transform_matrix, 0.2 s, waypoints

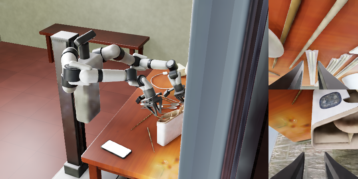R 548 -150 195, 50 -17 -85, 34 94 1, 30. L 563 312 15, 40 11 -91, -22 97 2, 22. Base. Camera 1037 -1514 1133, -36 80 -49, 91 41 0
right matrix: -0.796 0.342 0.499 0.548 0.296 0.940 -0.170 -0.150 -0.527 0.013 -0.850 0.195; gripper: 0.030
left matrix: -0.888 -0.225 0.402 0.563 -0.198 0.974 0.108 0.312 -0.416 0.016 -0.909 0.015; gripper: 0.022
base: 0.000 0.000 0.000

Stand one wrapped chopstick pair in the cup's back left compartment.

right matrix: -0.797 0.340 0.499 0.548 0.295 0.940 -0.168 -0.149 -0.527 0.013 -0.850 0.195
left matrix: -0.887 -0.223 0.403 0.563 -0.196 0.975 0.108 0.312 -0.417 0.017 -0.909 0.013
